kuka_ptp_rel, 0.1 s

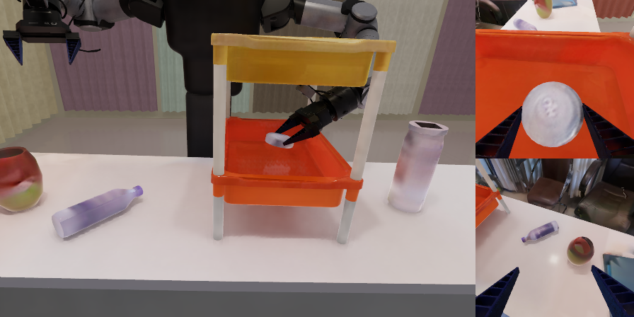R joints 40 -67 -57 -124 -105 58 -114, 334 -408 331, 71 32 -62, 40 -92 -1, 103. L joints -31 81 -57 -88 -21 -50 27, 332 211 141, 15 -86 -48, -99 -16 -3, 82. Camera 1118 51 412, -92 4 -40, 3 100 4

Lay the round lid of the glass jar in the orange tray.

L: PTP_REL {A1 -1.19, A2 -0.10, A3 -0.96, A4 -0.66, A5 -1.73, A6 0.96, A7 -1.36}
L: GRIP(41.0)
